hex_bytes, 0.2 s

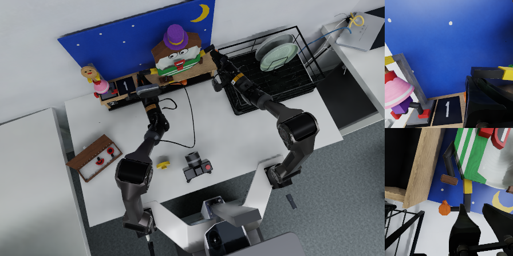R 85 846 547, -60 7 80, -25 -96 -11, 35. L -209 860 460, -37 -4 93, 88 30 37, 11. Camera 1080, 0 96 28, 100 0 0

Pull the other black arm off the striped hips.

7EF7FE89B800800800A65800800800800800800FFF
